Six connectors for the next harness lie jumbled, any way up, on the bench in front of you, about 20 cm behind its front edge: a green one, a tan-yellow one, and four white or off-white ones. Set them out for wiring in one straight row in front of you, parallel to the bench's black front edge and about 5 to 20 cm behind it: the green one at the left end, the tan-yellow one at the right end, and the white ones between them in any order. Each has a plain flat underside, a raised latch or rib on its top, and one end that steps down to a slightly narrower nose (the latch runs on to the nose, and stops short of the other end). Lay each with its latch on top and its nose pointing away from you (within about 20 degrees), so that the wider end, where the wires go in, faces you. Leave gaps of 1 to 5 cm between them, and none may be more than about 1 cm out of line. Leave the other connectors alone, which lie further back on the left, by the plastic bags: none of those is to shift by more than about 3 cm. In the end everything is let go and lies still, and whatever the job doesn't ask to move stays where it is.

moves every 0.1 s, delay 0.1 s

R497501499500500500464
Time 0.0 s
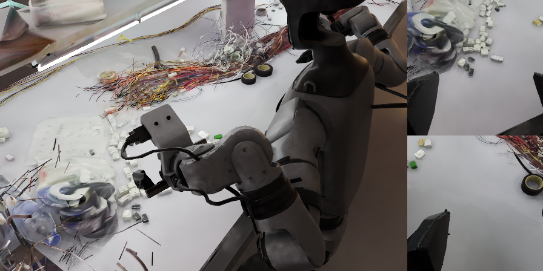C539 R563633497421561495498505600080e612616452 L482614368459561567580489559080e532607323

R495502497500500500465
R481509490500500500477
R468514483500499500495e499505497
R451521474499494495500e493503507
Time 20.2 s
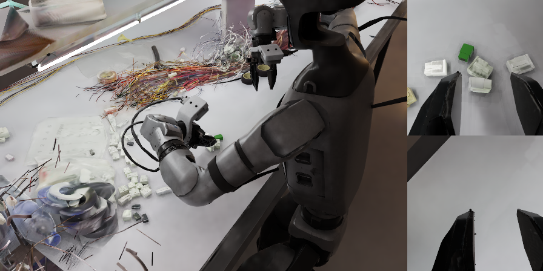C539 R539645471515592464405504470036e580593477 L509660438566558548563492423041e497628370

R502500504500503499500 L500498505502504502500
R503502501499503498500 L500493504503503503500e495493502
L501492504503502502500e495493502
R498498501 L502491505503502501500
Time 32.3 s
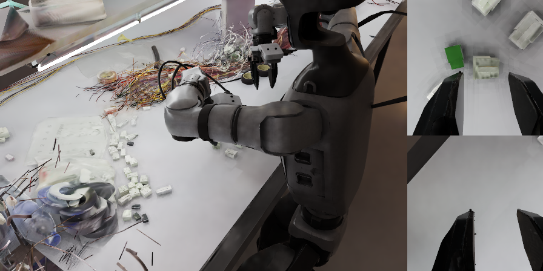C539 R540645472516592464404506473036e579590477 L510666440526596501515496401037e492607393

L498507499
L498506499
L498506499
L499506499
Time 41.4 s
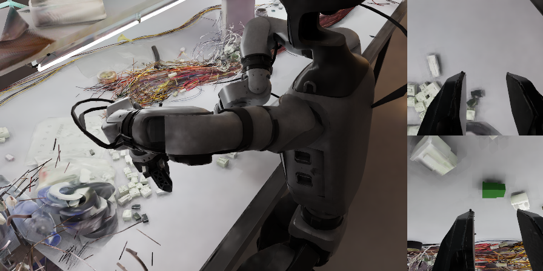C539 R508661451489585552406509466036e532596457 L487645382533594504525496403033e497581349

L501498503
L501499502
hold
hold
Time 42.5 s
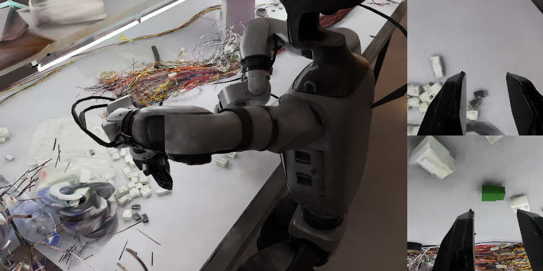C539 R508663451489585552406509466036e532597457 L487645383533594505524496403033e497581349

R500505500
R499505500
R499506500
R500507499
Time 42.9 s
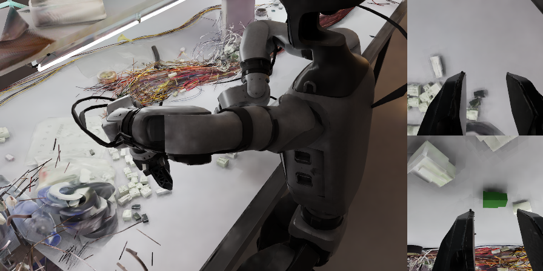C539 R508665451490585552406509467036e532599457 L487645383533594505524496403033e497581349

R499505499
R499505499
R499506500
R499505500
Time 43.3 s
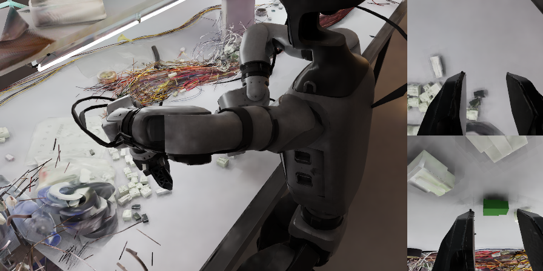C539 R508666451490585552406509467036e532600457 L487645383533594505524496403033e497581349

R499502500
R499500499500499500476
R500500499500499500476
R500500499500499500486
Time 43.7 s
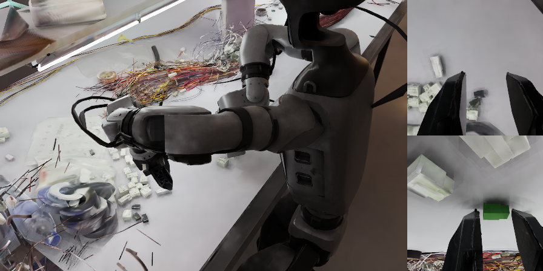C539 R508667451490585552406509467020e532601456 L487645383533594505524496403033e497581349

R499500499500499500493
R500500499500500500493
R500500499500500500493
hold
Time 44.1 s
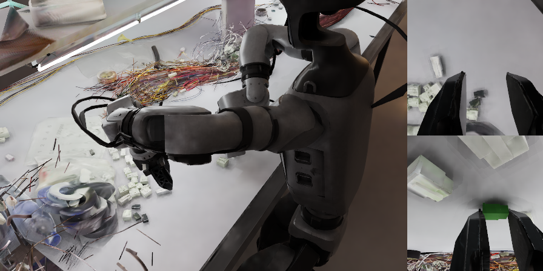C539 R508667451489585552406509466020e532601456 L487645383533594505524496403033e497581349

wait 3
R500497500
R500494500
R500483500
R500474501498501500490
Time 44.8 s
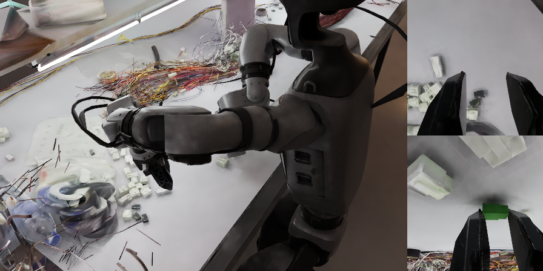C539 R507665451489585552407509465020e533599457 L487645383533594505524496403033e497581349

R501475504492507497490
R504481504486511495504
R503489505475519494500
R503495506467524494500
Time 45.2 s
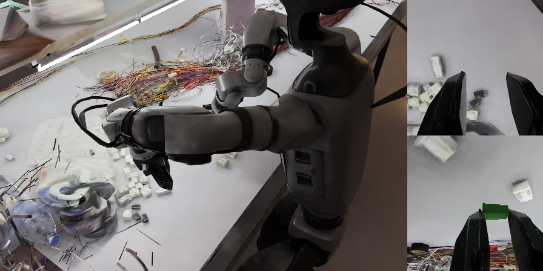C539 R509658454498591541403509477020e539595464 L487645383533594505524496403033e497581349

R501497508461528497490
R498496506460528501490
R496494506459529507504
R495493507459530510500
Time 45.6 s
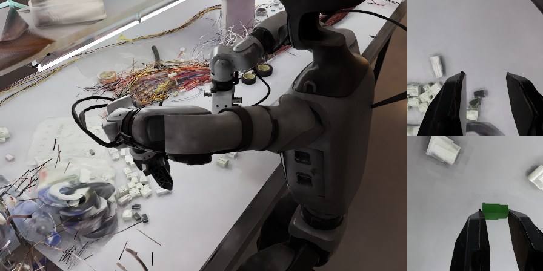C539 R513661458509599495401510510020e554599474 L487645383533594505524496403033e497581349

R495491508461530515500
R493489508462531519490
R492488509464530523490
R490486510466530526504
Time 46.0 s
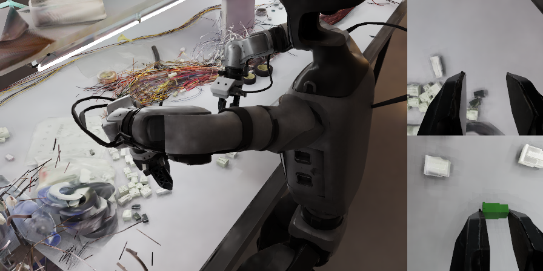C539 R515663460485587453411509544020e570605477 L487645383533594505524496403033e497581349

R489487510472527526500
R490488510478523525500
R490497509487515518490
R491505508493509512490
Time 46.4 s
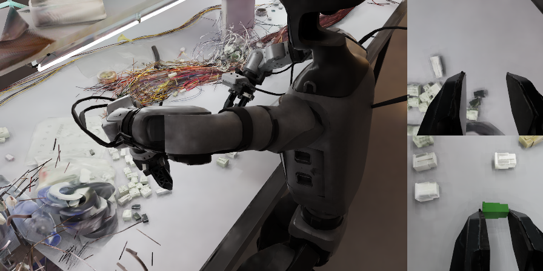C539 R514664462452565440425505566020e580610475 L487645383533594505524496403033e497581349

R492510504497505507504
R497513504499503504500
R499510504
R499506503500501501490
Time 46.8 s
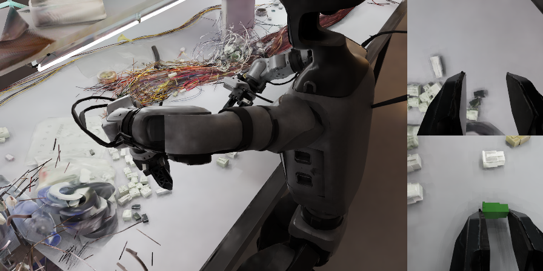C539 R512669462447560441427502568020e580615474 L487645383533594505524496403033e497581349

R500502503
R500500501499501500504
hold
hold
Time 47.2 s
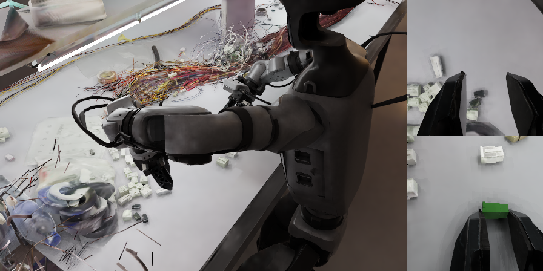C539 R512669462446560441427502568020e579616473 L487645383533594505524496403033e497581349

R500500502500501500531
R500500502500501500531
R500500502500501500522
R500500501500501500505
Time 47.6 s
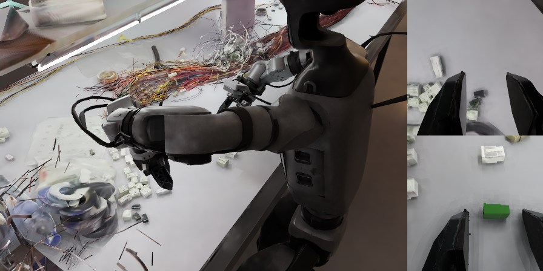C539 R512669462447560440426502568049e579616473 L487645383533594505524496403033e497581349

hold
hold
hold
R501498501
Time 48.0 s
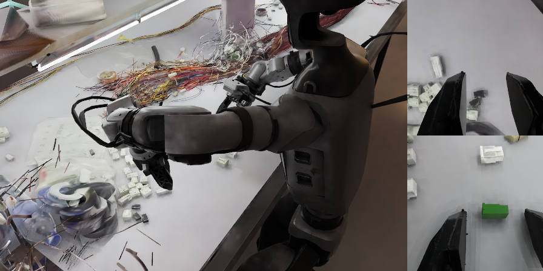C539 R512669462446560441427502568050e579616473 L487645383533594505524496403033e497581349

R501497501
R501493500503500496500
R500489500507500492500
R499488499515500483500
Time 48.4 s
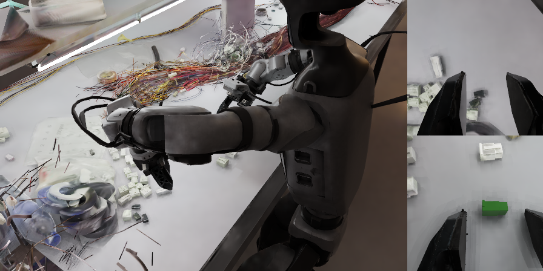C539 R513668464449566444428503569050e578613474 L487645383533594505524496403033e497581349

R498491497521500477500
R502498497526500470500e471483506
R506503499529500466500e456490502
R506504503531501465500
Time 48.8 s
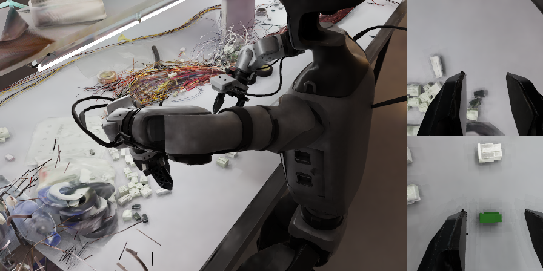C539 R512665463474590465428506569050e569605476 L487645383533594505524496403033e497581349

R507502505532501465500
R509504507532502465500
R509504509533503465500
R507506511530503469500
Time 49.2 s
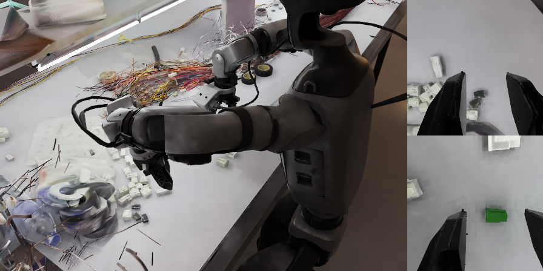C539 R514665462514599500428510569050e547602469 L487645383533594505524496403033e497581349

R505507514527504474500
R503508513519503483500
R500507511513502491500
R498503510507501497500
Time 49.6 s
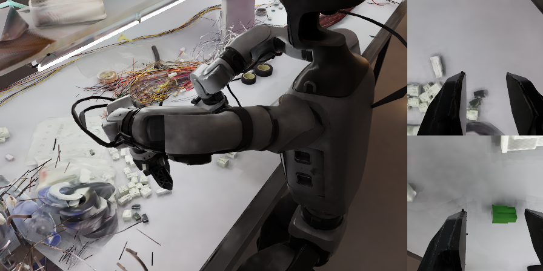C539 R517667464538590522433511573050e533601457 L487645383533594505524496403033e497581349

R496500506504499500500
R496499505
R495499503
R495498503
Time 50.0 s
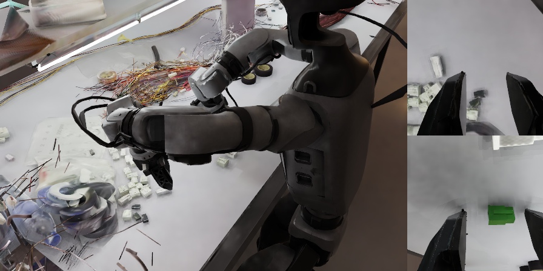C539 R517667465540589523434510574050e532602455 L487645383533594505524496403033e497581349

R495498503
R496498502
R497498502
R498499501
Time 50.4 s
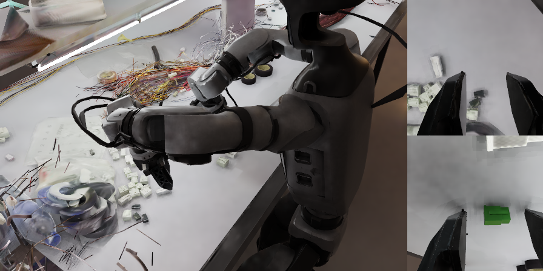C539 R516667466539589525432509573050e532602455 L487645383533594505524496403033e497581349

hold
hold
hold
hold
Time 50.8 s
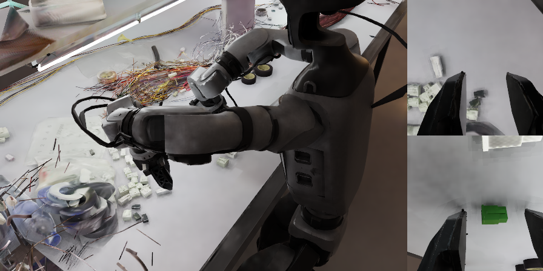C539 R515667466538589525432509573050e532602455 L487645383533594505524496403033e497581349

R500500499
R499500499
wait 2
R500500500500500500463
R500500499500500500463
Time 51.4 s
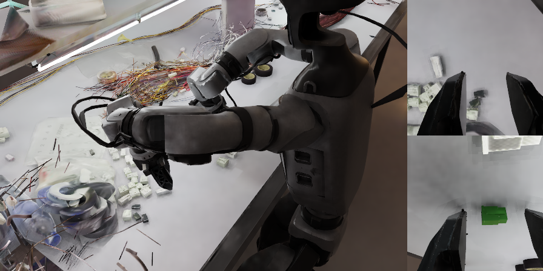C539 R515667466538589525432509573037e531602455 L487645383533594505524496403033e497581349

R500500500500500500476
R500500499500500500493
R500500499500500500493
R500500500500500500493
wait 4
R500497500
R500494500
R500483499
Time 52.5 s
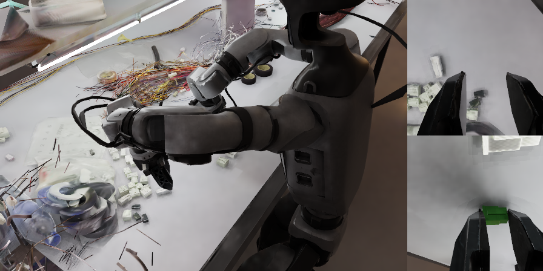C539 R515666466538589525431508572020e531600455 L487645383533594505524496403033e497581349

R501474499
R500473487493500505490
R499479475488498510490
R493488454478495520504
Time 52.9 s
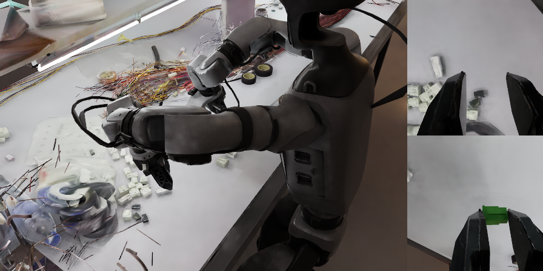C539 R514658463532592521431508572020e533597458 L487645383533594505524496403033e497581349

R487494437471492528500
R486497423463491531490
R483495418460490533490
R477491419459490535504
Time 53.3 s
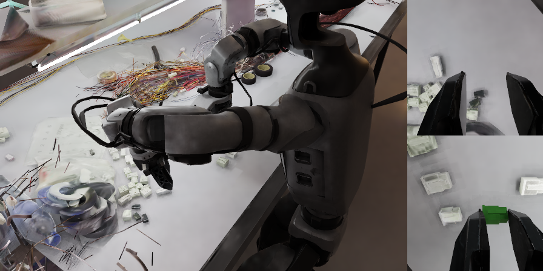C539 R510661441501599486423509563020e541603465 L487645383533594505524496403033e497581349

R474487421459490536500e530538509
R475488426461491534490e529536503
R478490431463491532490
R485498447471493523504
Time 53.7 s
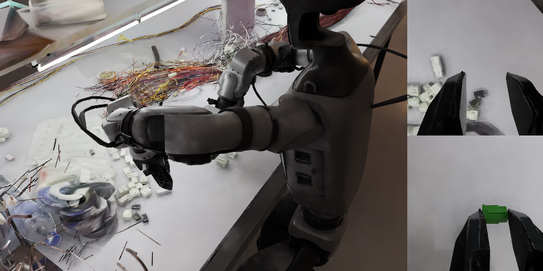C539 R501661415470577444415506553020e550617467 L487645383533594505524496403033e497581349

R489503460479494517500
R493512480489497509500
R497518490495498505490
R500515495497499502490
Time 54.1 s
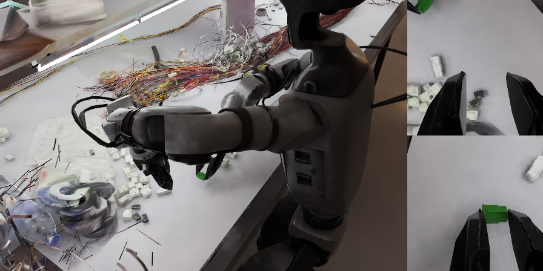C539 R498666406463562431412502548020e555625464 L487645383533594505524496403033e497581349

R501511496498499501504
R502504494497499501500
R502501494497499501490
R503499495
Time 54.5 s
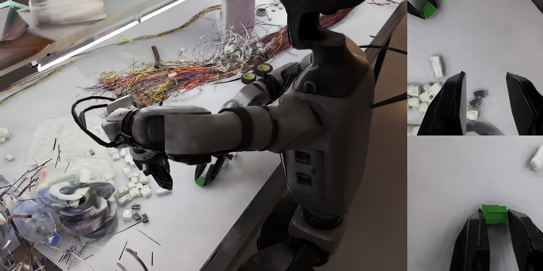C539 R497669406463562431412501548020e556627463 L487645383533594505524496403033e497581349

R503498495498499500504
R503498495
R503498495498500499490
R503498495498500499514
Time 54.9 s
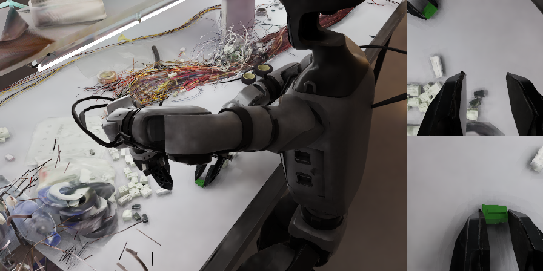C539 R497669405463562431412501548020e556627463 L487645383533594505524496403033e497581349

R503498496498500499511
R501498497498500500507
R500497498
R499497499
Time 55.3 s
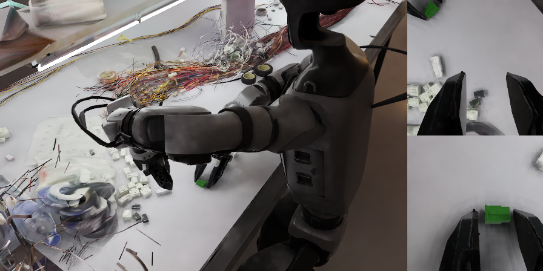C539 R498669405463561430412502548030e556627462 L487645383533594505524496403033e497581349

R499498499
hold
hold
hold
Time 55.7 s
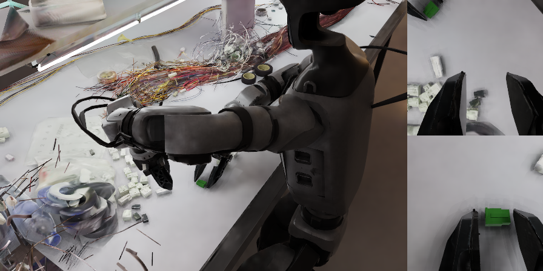C539 R498669404463561430412502548030e556627463 L487645383533594505524496403033e497581349

hold
R500497500
R500494500
R501486501500500500512
R500478502501500500512
R500481517503501498507
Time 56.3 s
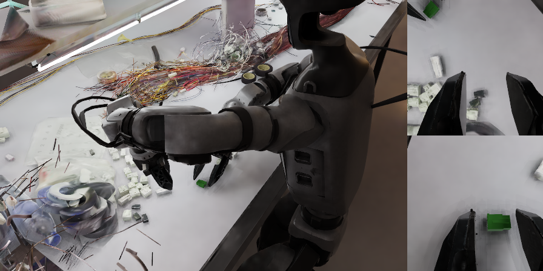C539 R498664404463560429412502547040e556626464 L487645383533594505524496403033e497581349

R501488528504503497500
R501495550507506495500
R501497562508507494500
R500498574510508493500
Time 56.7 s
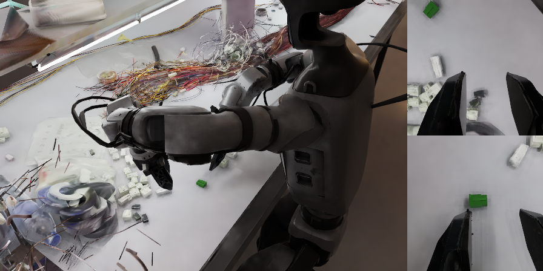C539 R499662422463568437415503553041e560619470 L487645383533594505524496403033e497581349

R499498577509508493500
R498500572509508494500e512485510
R498503566508508495500e508491505
R497506547507506497500
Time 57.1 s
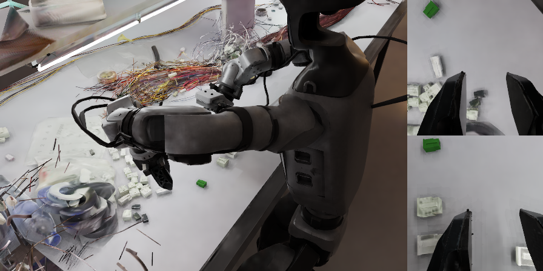C539 R499663444464576446420506560041e564613474 L487645383533594505524496403033e497581349

R498507535506505498500
R498504518503502499500
R499502511
R499501507
